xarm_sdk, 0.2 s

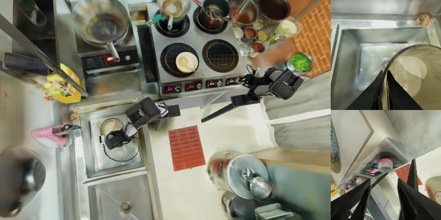R 142 -327 329, 38 36 -85, -51 -69 -51, 57. L -121 675 300, 3 60 -80, 100 0 4, 11. Camera -212 437 1382, 21 -14 -97, -18 -98 10
right.set_servo_cartesian([141.6, -327.0, 329.2, -148.9, -4.6, -39.1])
right.set_gripper_position(490)
left.set_servo_cartesian([-121.0, 675.0, 300.1, 177.3, -37.2, 91.7])
left.set_gripper_position(93)

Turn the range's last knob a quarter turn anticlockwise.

right.set_servo_cartesian([152.3, -330.3, 319.9, -149.6, -6.3, -40.0])
right.set_gripper_position(498)
left.set_servo_cartesian([-128.0, 687.8, 268.6, 177.6, -39.7, 91.1])
left.set_gripper_position(0)
